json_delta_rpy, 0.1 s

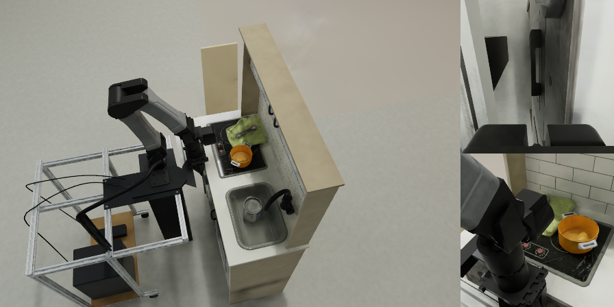R 162 -52 -40, 12 0 -99, 99 0 12, 0. Camera 103 -773 1135, 14 55 -82, 97 -23 0

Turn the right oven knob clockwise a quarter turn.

{"arm": {"position": {"x": -0.2, "y": -1.2, "z": 1.1}, "rotation": {"roll": 0.1, "pitch": -0.4, "yaw": -0.1}}}
